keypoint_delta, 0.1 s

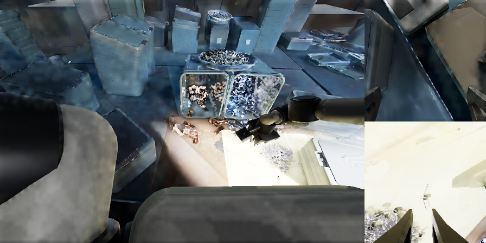R 298 485 330, 0 100 -1, -33 1 94, 19. L -420 230 125, 31 93 -21, -57 0 -82, 89. Base. Camera 531, -1 73 68, 100 1 0

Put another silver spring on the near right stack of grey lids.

R499502500501501496498501505 L500500500500500500500500500 B500500500
